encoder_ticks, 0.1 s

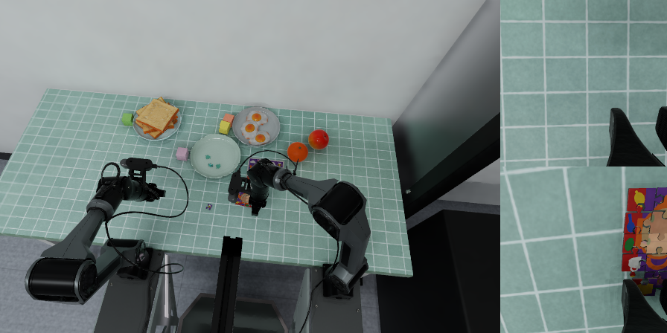R joints 49 109 -64 0 50 -34, 219 -46 25, 0 0 -100, 99 -11 0, 23. L joints 3 59 -23 -6 39 7, 194 300 81, 34 0 -94, -1 -100 0, 28. Camera -153 -37 979, 46 3 -89, 9 -100 2
2608,3290,1320,2044,2615,1659,23,2078,2724,1782,1985,2487,2131,28

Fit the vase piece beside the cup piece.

2617,3296,1329,2036,2603,1672,21,2078,2724,1782,1985,2487,2131,28
